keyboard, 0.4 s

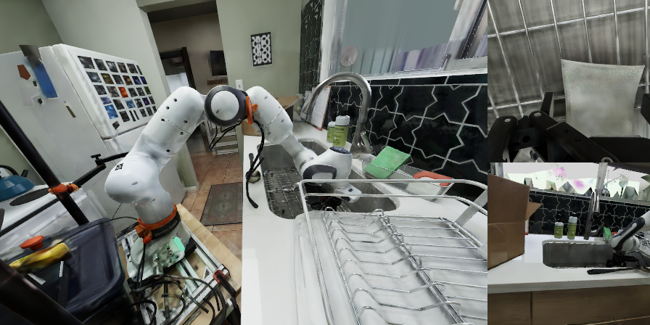R 303 583 513, -3 100 0, 19 1 98, 88. Camera 627, -5 43 90, 99 13 0

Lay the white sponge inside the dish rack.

> f2 x1
